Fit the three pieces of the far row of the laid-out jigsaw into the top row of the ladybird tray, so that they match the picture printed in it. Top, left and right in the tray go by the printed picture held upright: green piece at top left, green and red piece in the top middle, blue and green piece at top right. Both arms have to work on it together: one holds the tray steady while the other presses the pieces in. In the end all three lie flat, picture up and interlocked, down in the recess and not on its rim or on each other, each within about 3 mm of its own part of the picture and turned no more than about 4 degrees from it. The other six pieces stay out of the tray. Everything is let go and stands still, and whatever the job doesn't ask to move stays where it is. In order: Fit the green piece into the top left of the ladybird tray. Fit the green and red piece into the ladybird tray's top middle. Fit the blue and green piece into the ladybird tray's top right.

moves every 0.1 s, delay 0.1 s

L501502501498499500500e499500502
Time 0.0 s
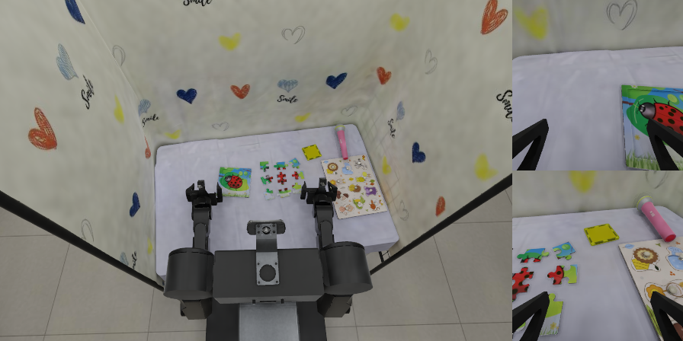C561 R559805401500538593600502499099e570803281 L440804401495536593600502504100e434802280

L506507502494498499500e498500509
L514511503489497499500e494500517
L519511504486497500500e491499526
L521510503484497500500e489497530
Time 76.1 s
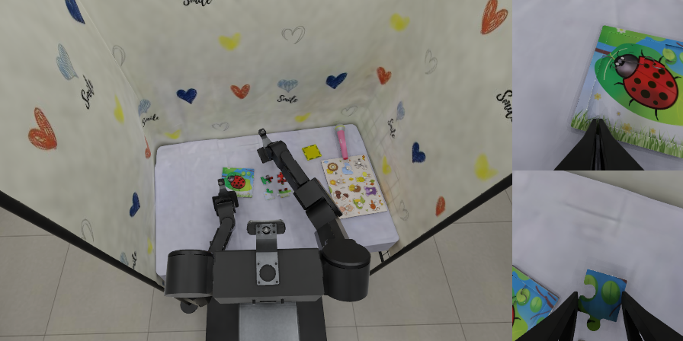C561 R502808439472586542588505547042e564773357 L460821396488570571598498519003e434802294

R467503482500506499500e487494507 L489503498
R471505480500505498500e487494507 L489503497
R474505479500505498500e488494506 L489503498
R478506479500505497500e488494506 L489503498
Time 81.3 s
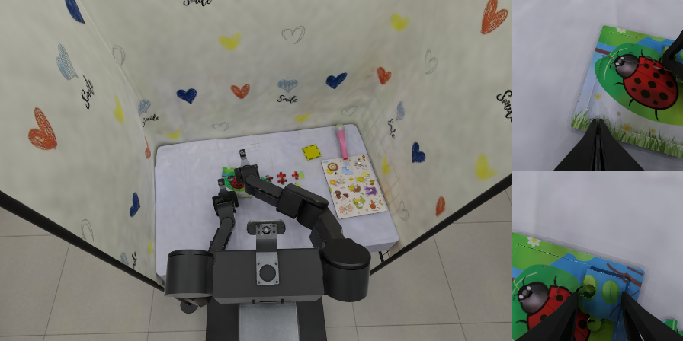C561 R482820419489589545597501523042e551770361 L460821396488570571598498519003e434802294

L489503498
R502500501500501499500 L489503498
R502500501 L489503498
R501500501 L489503498
L489503498
L489503498
L489503498
L489503498
L489503498
L489503498
L489503498
R501500501501500500510 L489503498
R500500500501500500510 L489503498
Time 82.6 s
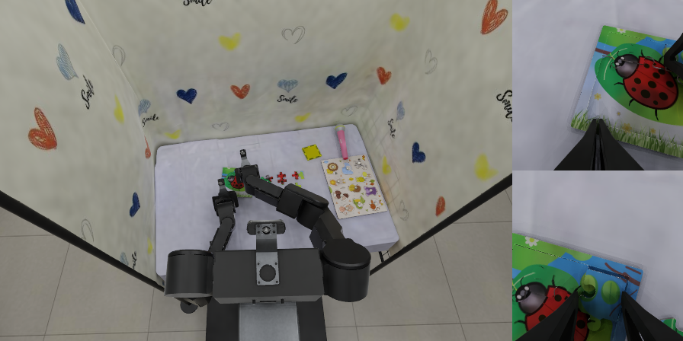C561 R482820419489589545598501522043e551770361 L460821396488570571598498519003e434802294

R500500500500500500507 L489503498
L489503498
L489503498
L489503498
R500496500 L489503498
R500492500 L489503498
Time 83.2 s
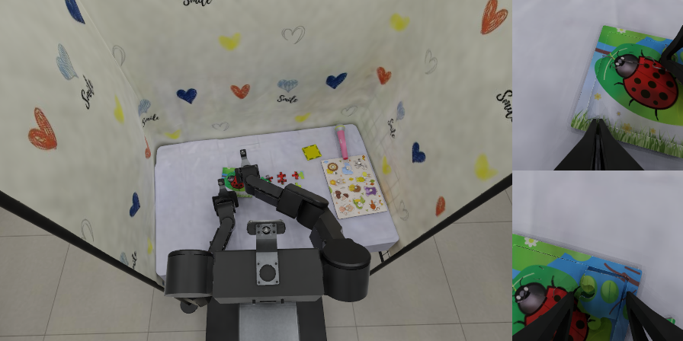C561 R483820419490589545598501522051e551770361 L460821396488570571598498519003e434802294

R500493500 L489503498
R499493502 L489503498
R499493503 L489503498
R499493503 L489503498
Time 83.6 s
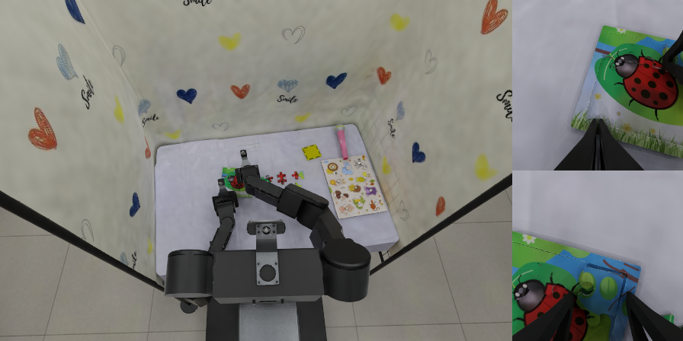C561 R483820419490589544598501521051e551770361 L460821396488570571598498519003e434802294

R499493502 L489503498
R499493502 L489503498
R499495503 L489503498
R499497502 L489503498
L489503498
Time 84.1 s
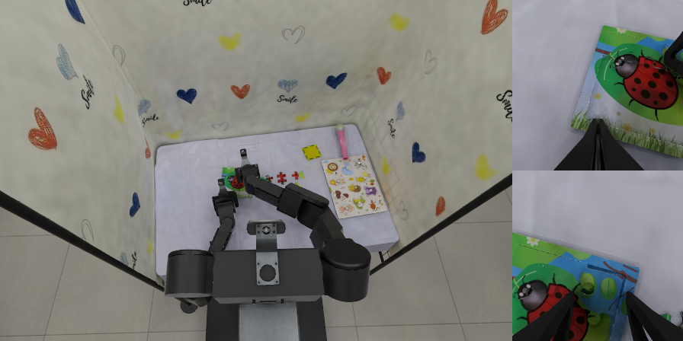C561 R483819419490589545598501522051e552769361 L460821396488570571598498519003e434802294

L489503498
L489503498
R500499500501500500460 L489503498
R501499500501500500460 L489503498
R502501499500500500464 L489503498
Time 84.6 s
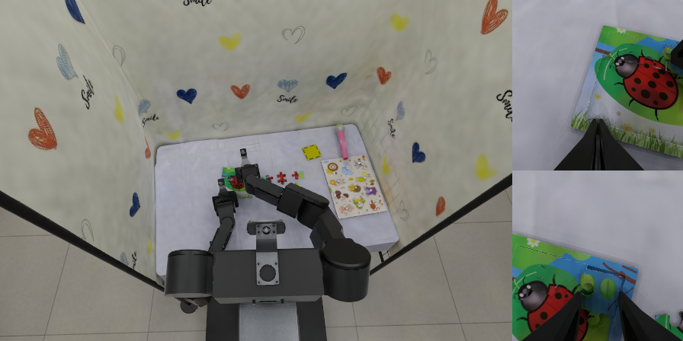C561 R483818419490589545598500522026e552769361 L460821396488570571598498519003e434802294

R503503499500500500485 L489503498
R503506499 L489503498
R501509498 L489503498
R501511497 L489503498
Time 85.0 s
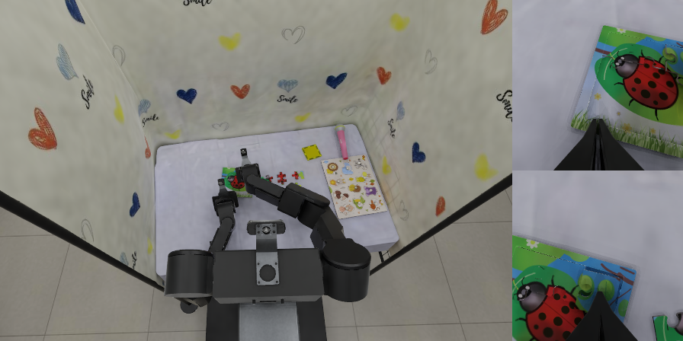C561 R483818420489588546598500522000e552769361 L460821396488570571598498519003e434802294

R501510497 L489503498
R502510496 L489503498
R501510495497501500500 L489503498
R501509495497501500500 L489503498
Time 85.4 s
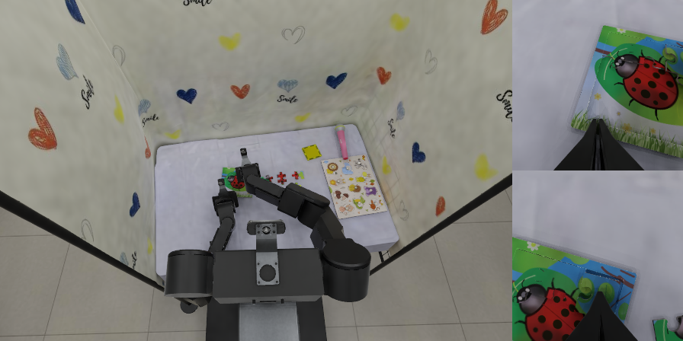C561 R483818420489588547597500523000e552769361 L460821396488570571598498519003e434802294

R501509496 L489503498
R501509496 L489503498
R500508495 L489503498
R498506495 L489503498
R498503497 L489503498
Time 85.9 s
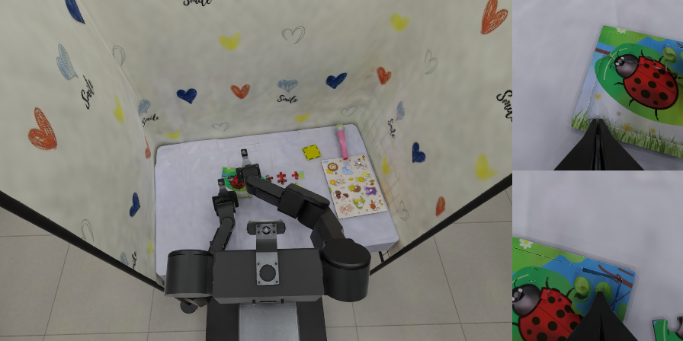C561 R484820420490588546598499522000e552770361 L460821396488570571598498519003e434802294

L489503498
L489503498
L489503498
L489503498
R500501501500501500500 L489503498
R500501502500502500500 L489503498
R500501503 L489503498
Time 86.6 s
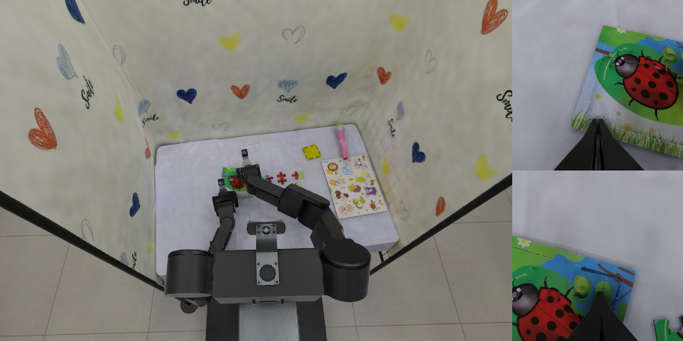C561 R484820420490588546598500521000e552770361 L460821396488570571598498519003e434802294

R500501504500502500500 L489503498
R499501503500503500500 L489503498
R498501502500503500500 L489503498
R497500502 L489503498
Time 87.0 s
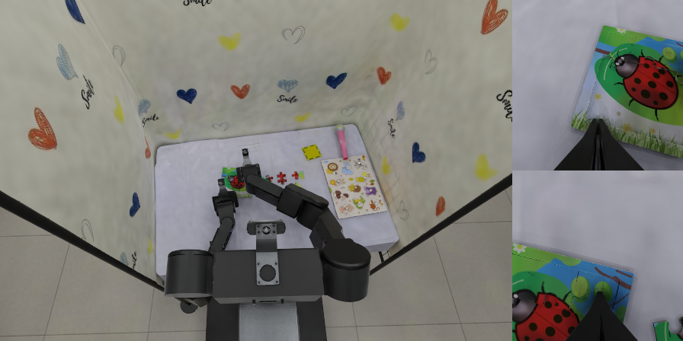C561 R484821421491589546598500518000e551770361 L460821396488570571598498519003e434802294

R497500502 L489503498
R499500501 L489503498
R501500501 L489503498
R503500500e503496503 L489503498
R505500499e505496503 L489503498
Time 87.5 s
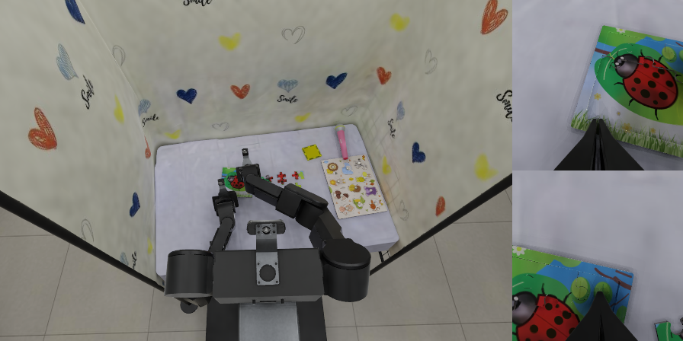C561 R484821421491588546599501516000e550770361 L460821396488570571598498519003e434802294

R504499499 L489503498
R507500499 L489503498
R507500501 L489503498
R508500503 L489503498
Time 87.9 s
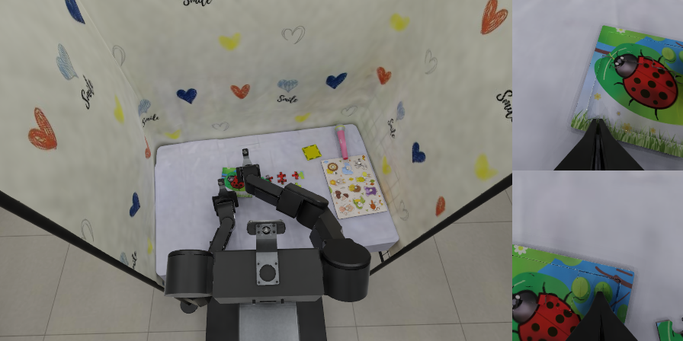C561 R484821421490588546599502517000e551769361 L460821396488570571598498519003e434802294

R507499504 L489503498
R508498506 L489503498
R509496507 L489503498
R510496509 L489503498
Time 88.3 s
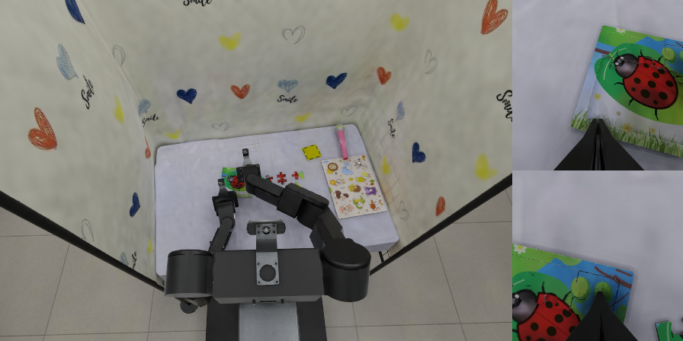C561 R484821421490588546598502518000e551769361 L460821396488570571598498519003e434802294

R510495509 L489503498
R511494510 L489503498
R511491511 L489503498
R511487512 L489503498
